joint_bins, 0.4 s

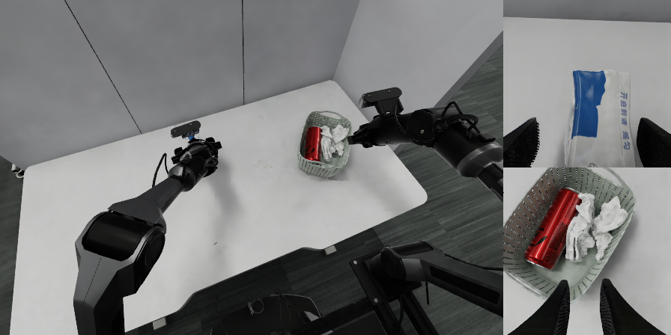R joints -10 65 -48 1 42 -7, 294 -359 222, 55 -10 -83, -9 -99 5, 21. L joints -38 129 -91 60 32 -82, 503 53 81, 70 2 -71, 4 -100 1, 70. Camera 33 39 717, 47 -17 -87, -35 -94 0

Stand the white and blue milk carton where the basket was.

128 128 128 128 128 128 53 124 114 133 120 138 134 183
